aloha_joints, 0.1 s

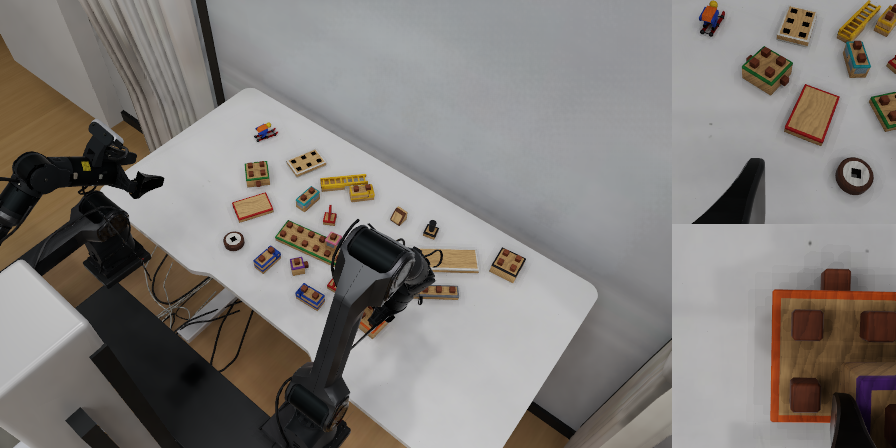R joints 1 114 -50 31 32 -114, 298 -228 62, 0 26 -97, 100 -1 0, 31. L joints 1 -2 -25 -6 63 2, 110 286 301, 83 -9 -56, -6 -100 8, 100. Camera -242 -561 1182, 46 40 -79, 66 -75 0
[0.018, -0.037, -0.428, -0.108, 1.103, 0.031, 1.00, 0.010, 1.982, -0.873, 0.537, 0.557, -1.982, 0.31]

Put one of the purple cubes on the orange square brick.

[0.018, -0.037, -0.428, -0.108, 1.103, 0.031, 1.00, 0.012, 2.019, -0.868, 0.536, 0.540, -1.991, 0.00]
